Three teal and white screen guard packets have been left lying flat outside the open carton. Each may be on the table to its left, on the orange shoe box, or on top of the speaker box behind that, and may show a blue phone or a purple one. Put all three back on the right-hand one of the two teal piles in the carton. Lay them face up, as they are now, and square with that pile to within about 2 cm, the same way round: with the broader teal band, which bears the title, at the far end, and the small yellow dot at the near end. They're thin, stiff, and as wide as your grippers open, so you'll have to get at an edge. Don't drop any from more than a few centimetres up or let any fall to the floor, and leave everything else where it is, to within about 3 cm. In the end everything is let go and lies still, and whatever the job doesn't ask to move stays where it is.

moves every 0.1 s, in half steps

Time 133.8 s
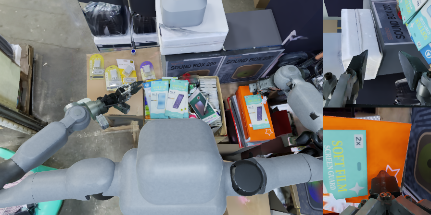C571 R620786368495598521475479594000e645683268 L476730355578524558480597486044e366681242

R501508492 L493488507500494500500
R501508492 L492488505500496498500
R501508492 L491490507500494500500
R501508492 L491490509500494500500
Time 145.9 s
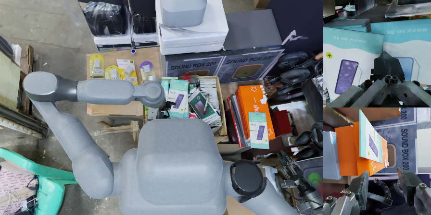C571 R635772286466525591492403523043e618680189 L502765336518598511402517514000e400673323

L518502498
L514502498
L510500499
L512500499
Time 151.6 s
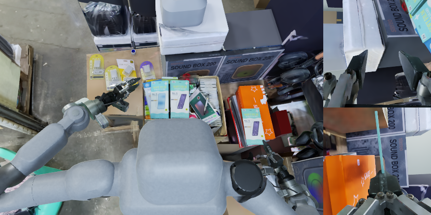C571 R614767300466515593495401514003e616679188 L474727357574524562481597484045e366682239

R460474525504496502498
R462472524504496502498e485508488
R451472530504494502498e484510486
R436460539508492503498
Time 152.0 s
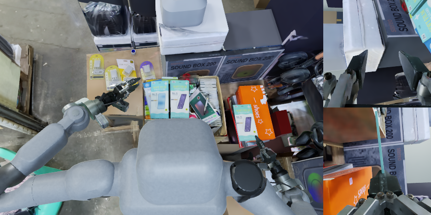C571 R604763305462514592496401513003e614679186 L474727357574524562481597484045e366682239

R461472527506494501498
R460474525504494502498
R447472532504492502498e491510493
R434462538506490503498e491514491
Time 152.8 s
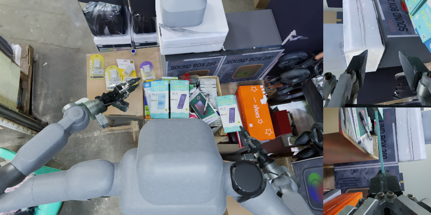C571 R585756315454511588496401511003e614681186 L474727357574524562481597484045e366682239

R458472525504494502498
R458472525504494502498e498516498
R447470530504494502498e502520502
R436460537506492503498
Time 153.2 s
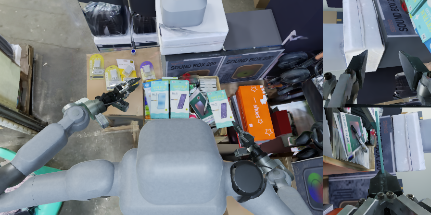C571 R576753319450511586496401510003e615684187 L474727357574524562481597484045e366682239

R458472523504494504498
R458472523506494501498
R447472530504492502498
R432462536506490503498
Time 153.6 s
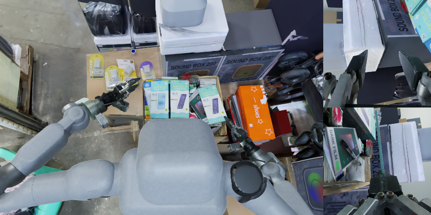C571 R568750323446510584496400509003e618686189 L474727357574524562481597484045e366682239

R430462536506490503498
R429464534504490504498
R435464531504490504498
R435466531506490503498
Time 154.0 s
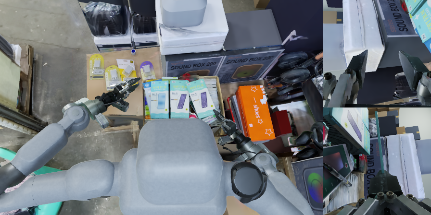C571 R554745331441508580496400507003e624692196 L474727357574524562481597484045e366682239

R431468534506490503498
R437468529504490504498
R437470529504490504498
R435472533506492503498
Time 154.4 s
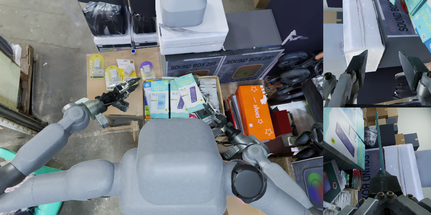C571 R542742337436507577497400506003e630699206 L474727357574524562481597484045e366682239

R429472534506490503498
R448476522504492504498
R448476522504492504498
R439482529504492504498
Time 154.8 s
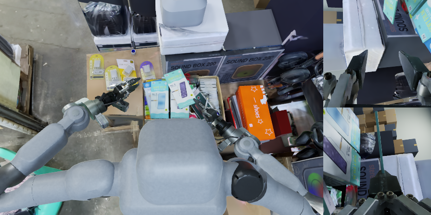C571 R531740342432505574498400505003e635707218 L474727357574524562481597484045e366682239

R429478532506490503498
R450480524504494502498
R453482525504494502498
R441486531504492504498
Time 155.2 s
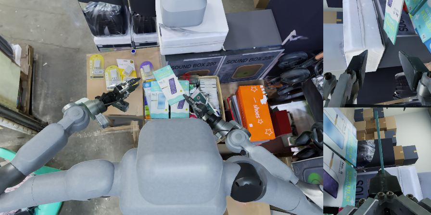C571 R519740347429504570497400504003e635717229 L474727357574524562481597484045e366682239

R438482535505492506498
R458482525504494504498
R466482520504496504498
R468488520504496502498
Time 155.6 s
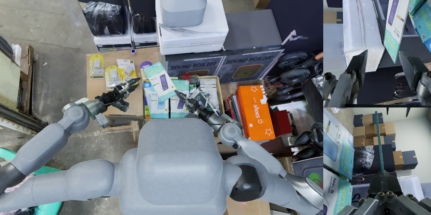C571 R511739351426503567498400503003e631729235 L474727357574524562481597484045e366682239

R468486518504496504498
R476486517
R479486514
R483486510502498502498
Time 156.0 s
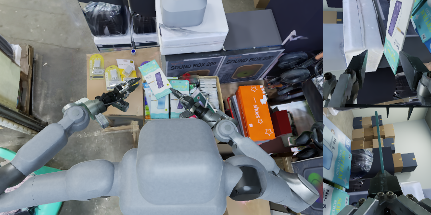C571 R506739353425502566498400502003e627736239 L474727357574524562481597484045e366682239

R485488510
R487490510502498502498
R485488510
R487488510502498504498
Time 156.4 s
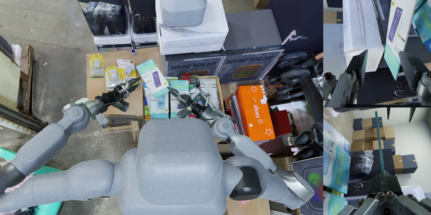C571 R503739355424502564499400502003e626738241 L474727357574524562481597484045e366682239

R492488505
R498490504
R498488502
R498488502
R498488502
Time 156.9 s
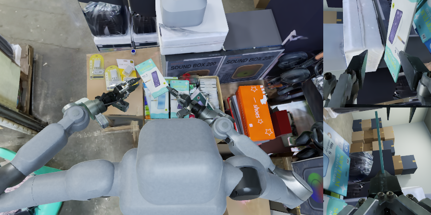C571 R503739355423502564499400502003e625739241 L474727357574524562481597484045e366682239

R500488502
R500490502
R500494502
R500496500
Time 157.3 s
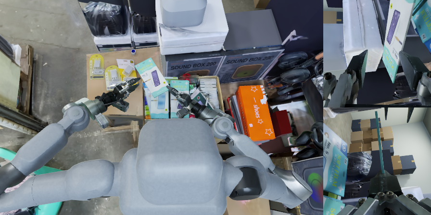C571 R503738355423501564500400501003e625740242 L474727357574524562481597484045e366682240

hold
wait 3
L500522502509498491500
L502542502520496482500
L500572498518496478500
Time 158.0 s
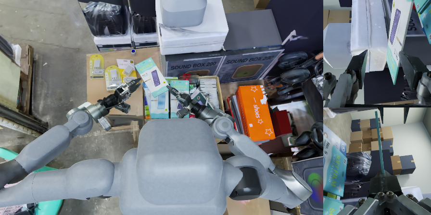C571 R503738355423501564500400501003e625740242 L475730358575509566491600496045e366683245

L498574500516494478500
L510552513507496489493
L522528520498500500493
L523500526500500500495
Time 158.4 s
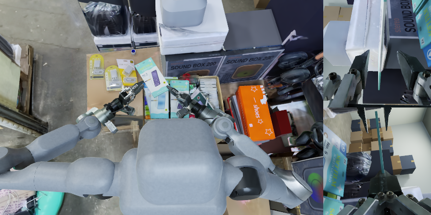C571 R503738355423501564500400501003e625740241 L478737360574500567499600501039e365687258

L516496518
L514500515500500502489
L512502515500500502489
L512498515502500500492
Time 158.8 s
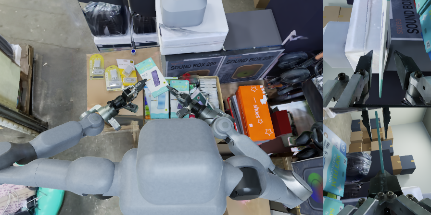C571 R503738355423501564500400501003e625740241 L481737363574500567499600501029e366688263

L510500513
L510498513
L510498513
L505500509
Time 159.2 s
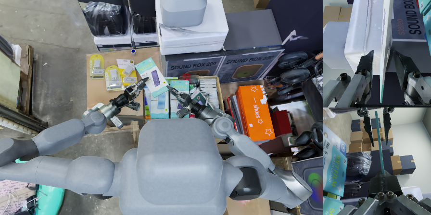C571 R503738355423501564500400501003e625740241 L483737365574500567499600501028e366689266

L501500506500500502473
L501502506500500502473
L501500506500500500483
L500500504
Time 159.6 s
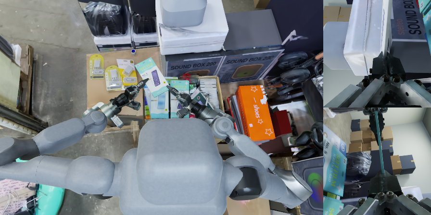C571 R503738356423500564500400501003e625740241 L483737365574500567499600501003e366689266

hold
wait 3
R500500500500500500520
R498500500500500500520
R500500500500500500516
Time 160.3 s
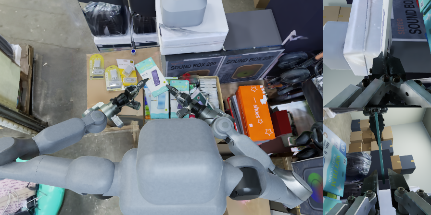C571 R503738355423500564500400501019e625739241 L483737365574500567499600501003e366689267

R500500500500500500506
hold
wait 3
R524500483
R548500464
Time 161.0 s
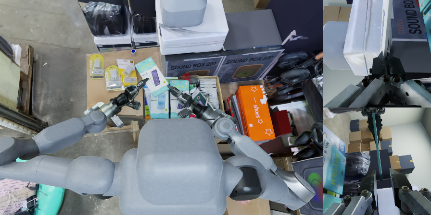C571 R506737353423499564501400500022e627736239 L483737366574500567499600501003e366689267

R559506453
R535508470
R540508496494504499500
R560500511488508503500
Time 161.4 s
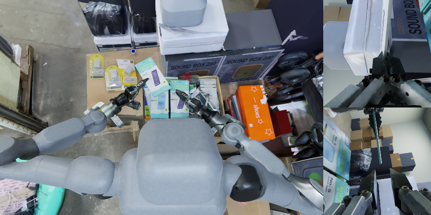C571 R513737349424500565501400502022e633725234 L483737366574500567499600501003e366689267

R572500516488510503500
R570500516488510501509 L517500492501508506499
R570502518486510502509 L536500482501516512499
R571500520488510503506 L544496479501520512499
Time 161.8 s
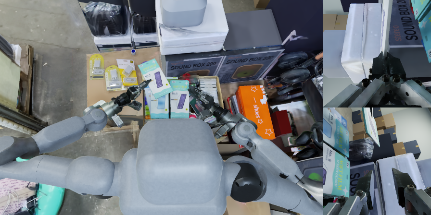C571 R528736353429505570505401512029e637713230 L486738364577504563494600501003e366689267

R546502513494506501500 L528494485501512506499
R550504515492508501505 L528498485503512508499
R563502519488510503505 L542508477501518512499
R575502524486512502500 L550504476501520512499
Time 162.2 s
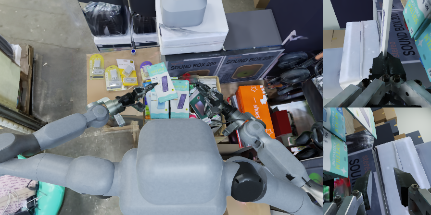C571 R540736356433508574509402519034e637709225 L495739360584510553486599502003e367689271

R550502515492508501500 L531500486501512508499
R550498515494508501505 L525504487501512508499
R565502519488510503505 L530510483501516512499
R577500526488512503500 L534512482504518514499
